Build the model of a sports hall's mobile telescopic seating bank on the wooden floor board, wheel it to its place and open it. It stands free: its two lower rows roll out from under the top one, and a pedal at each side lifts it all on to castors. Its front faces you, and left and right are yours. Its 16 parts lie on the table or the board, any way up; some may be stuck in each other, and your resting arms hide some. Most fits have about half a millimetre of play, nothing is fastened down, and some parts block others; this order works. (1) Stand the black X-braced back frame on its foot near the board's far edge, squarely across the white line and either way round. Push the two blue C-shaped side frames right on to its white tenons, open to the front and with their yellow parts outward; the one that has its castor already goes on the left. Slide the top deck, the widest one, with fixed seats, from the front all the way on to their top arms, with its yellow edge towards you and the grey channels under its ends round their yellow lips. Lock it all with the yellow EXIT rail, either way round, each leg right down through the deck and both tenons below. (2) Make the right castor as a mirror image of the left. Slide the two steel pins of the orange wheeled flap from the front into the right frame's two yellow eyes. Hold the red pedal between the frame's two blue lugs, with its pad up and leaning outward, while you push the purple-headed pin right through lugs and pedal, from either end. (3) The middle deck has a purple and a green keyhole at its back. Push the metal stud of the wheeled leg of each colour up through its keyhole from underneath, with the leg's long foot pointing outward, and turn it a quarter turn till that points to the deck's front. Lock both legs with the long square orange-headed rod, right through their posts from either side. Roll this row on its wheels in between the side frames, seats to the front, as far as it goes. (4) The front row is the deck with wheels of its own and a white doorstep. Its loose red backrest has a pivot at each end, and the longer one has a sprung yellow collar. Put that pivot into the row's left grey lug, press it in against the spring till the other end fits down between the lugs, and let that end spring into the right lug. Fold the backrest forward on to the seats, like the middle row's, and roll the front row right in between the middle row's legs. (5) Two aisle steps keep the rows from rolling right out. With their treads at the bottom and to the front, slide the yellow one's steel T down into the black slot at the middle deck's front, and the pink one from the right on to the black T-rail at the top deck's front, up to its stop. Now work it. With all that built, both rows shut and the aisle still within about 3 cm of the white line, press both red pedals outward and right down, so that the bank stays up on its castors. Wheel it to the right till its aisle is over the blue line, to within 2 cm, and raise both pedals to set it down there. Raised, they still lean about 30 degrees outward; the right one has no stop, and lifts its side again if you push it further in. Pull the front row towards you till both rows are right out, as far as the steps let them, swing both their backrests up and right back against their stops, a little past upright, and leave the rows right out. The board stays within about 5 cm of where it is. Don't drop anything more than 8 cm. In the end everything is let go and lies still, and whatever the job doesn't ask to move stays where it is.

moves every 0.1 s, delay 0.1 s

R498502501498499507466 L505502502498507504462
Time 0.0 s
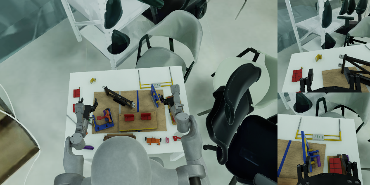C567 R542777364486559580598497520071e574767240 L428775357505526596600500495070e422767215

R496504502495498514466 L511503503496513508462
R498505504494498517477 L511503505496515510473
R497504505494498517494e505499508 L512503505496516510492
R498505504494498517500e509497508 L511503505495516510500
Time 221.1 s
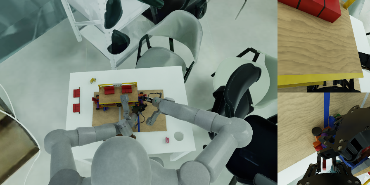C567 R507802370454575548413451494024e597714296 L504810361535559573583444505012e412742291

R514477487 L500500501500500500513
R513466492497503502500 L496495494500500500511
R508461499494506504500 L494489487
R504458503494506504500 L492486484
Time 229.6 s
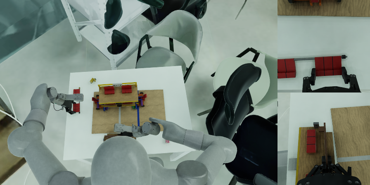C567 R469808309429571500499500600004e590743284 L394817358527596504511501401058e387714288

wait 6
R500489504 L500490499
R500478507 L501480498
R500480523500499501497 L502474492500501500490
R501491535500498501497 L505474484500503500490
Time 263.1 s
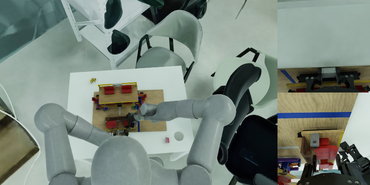C567 R480804329450586497507501400043e574698313 L472815316498590543400501494030e415706306

R506501501 L498501500
R504501501 L497501500
R502501501 L498501500
R502501501 L498501500
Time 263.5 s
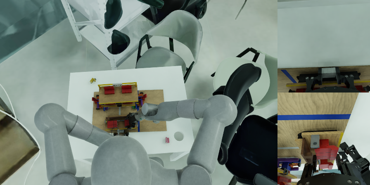C567 R481804329449586497507501400043e575697313 L473815316498590543400501494030e416706306

R502501500 L497501500
R502501500 L497501500
R502501501 L497501500
R502501501 L497501500
R501500500 L497501500
R500500500 L497501500
R500500500500500500514 L497501500
R500500500500500500512 L497501500
R500500500500500500510 L497501500
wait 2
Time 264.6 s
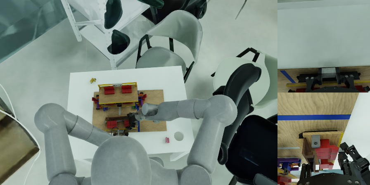C567 R481804329449586497507501400053e576697312 L472816316498590543400500494030e416706306

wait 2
R507489500
R514477500
R522474501
R527478499e530489481
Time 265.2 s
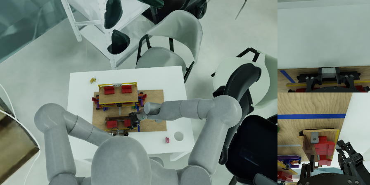C567 R485799328449586496508500400053e579694311 L472816316498590543400500494030e416706306

R523486498e526496483
R514491499
R508494498
R507495499
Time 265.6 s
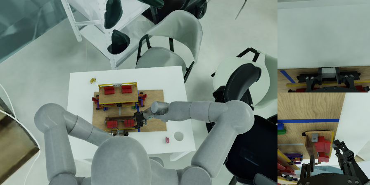C567 R493794327449586497507501400053e588691305 L472816316497590543400500494030e416706306

R507496499
R507496499
R507496499e510503493
R506496499e509504493
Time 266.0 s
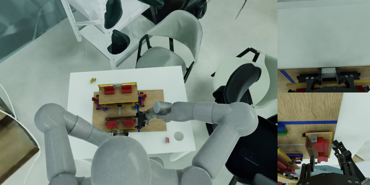C567 R496792327450586497508501400053e590691303 L472816316497590543400500494030e416706306

R502498499
hold
hold
hold
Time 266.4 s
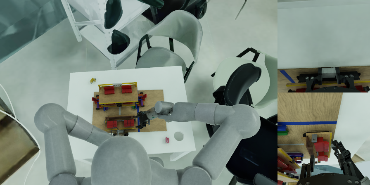C567 R496792327449586497507501400053e592691302 L472816316497590543400500494030e415706306

L500500506
L500500512
L499500515
L499500515e491504497
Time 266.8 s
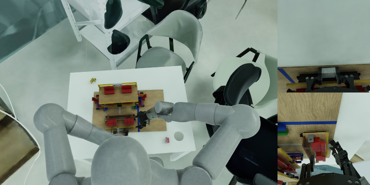C567 R496792327449586497507501400053e592692302 L472816320497590543400500494030e414706306

L499500515e490506496
L500500515
L500500515
L500500514
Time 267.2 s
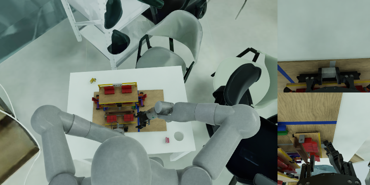C567 R496792327449586497507501400053e592692302 L471816326497590543400500493030e412707305

L500500513
L500500511e494505497
L500500509e494506497
L500500505
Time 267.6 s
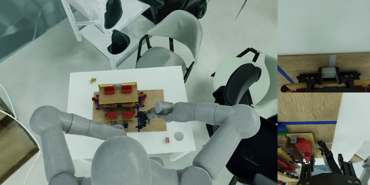C567 R496792327449586497507501400053e592692302 L471816331497590543400500493030e411707305

L500500505
L501500506
L501500507
L501500507
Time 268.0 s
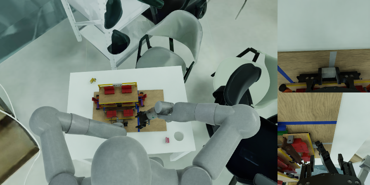C567 R496792327449586497507501400053e592692302 L471816333497590543400500493030e410707304

L501500504
Le497504498
Le497504498
hold
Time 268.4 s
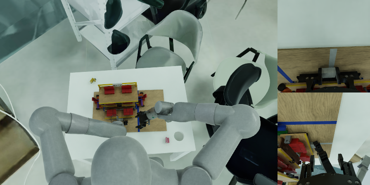C567 R496792327449586497507501400053e592692302 L471816335497590543400500493030e410708304

hold
hold
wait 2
L501500509
L501500518
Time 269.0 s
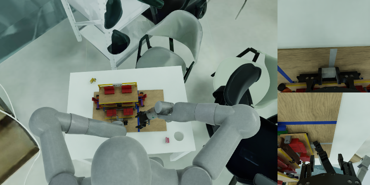C567 R496792327449586497507501400053e592692302 L470816336497590543400500493030e410708304

L501500513
L501500511
L501499513
L501499514
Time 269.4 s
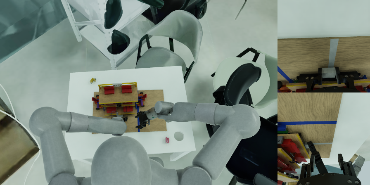C567 R496792327449586497507501400053e592692302 L470816342497590543400500493030e410708304

L502500508
L502500507
L502499507
L502499507
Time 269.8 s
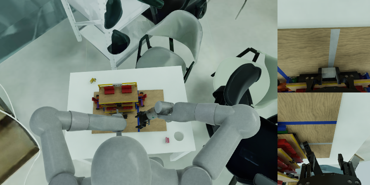C567 R496792327449586497507501400053e592692302 L470816345497590543400500493030e410708304

L502500507
L502500508
L502499507
L502499503
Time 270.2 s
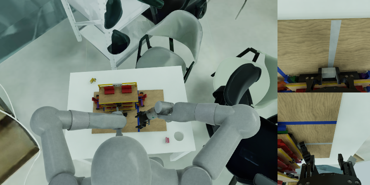C567 R496792327449586497507501400053e592692302 L470816348497590543400500493030e411708305

L502500501
L502500500
L502500500
L502499500
L502499500
L502500500
L502500500
L502499500
L502499500
L502500500
L502500500
L502499500
L502499499
L502500499
L502500500
L502500500
L502499500
L502499499
L502500499
L502500500
L502500500
L502499500
L502499499
L502500499
L503499502
L503499505
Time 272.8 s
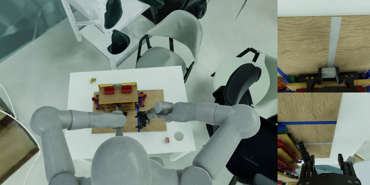C567 R496792327449586497507501400053e592692302 L470816349497590543400500493030e411708305

L503499505
L503499502
L503499500
L504499500
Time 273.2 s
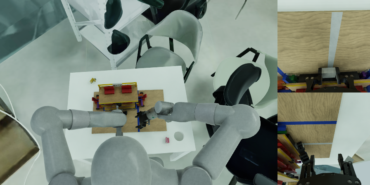C567 R496792327449586497507501400053e592692302 L469816350497590543400500493030e411708305

L504499500
L503500500
L503500499
L503499499
L503499499
L503500499
L503500499
L503499499
L503499499
L503500499
L503500499
L503499499
L503499499
L503500499
L503500499
L503499499
L503499499
L503500499
L503500499
L503499499
L503499499
L503500499
R503500501496507501500 L503500499500500500514
R505500501492513502500 L503499499500500500512
R507501503490516503500 L504486493500500499510
R508501504490517503500 L504472489
